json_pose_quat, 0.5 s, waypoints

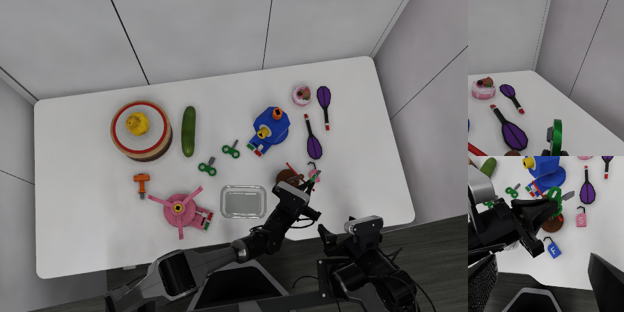R 130 -263 270, 69 24 -69, 12 -97 -22, 77. L 255 -235 172, 65 -70 -31, -68 -71 19, 6. Camera 65 2 1257, 27 -3 -96, -13 -99 0
{"right": {"position": [0.130, -0.263, 0.270], "rotation": [0.125, -0.918, -0.012, -0.376], "gripper": 0.077}, "left": {"position": [0.255, -0.235, 0.172], "rotation": [0.286, 0.771, -0.250, 0.511], "gripper": 0.006}}

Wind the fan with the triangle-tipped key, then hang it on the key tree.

{"right": {"gripper": 0.079}, "left": {"position": [0.255, -0.234, 0.172], "gripper": 0.000}}
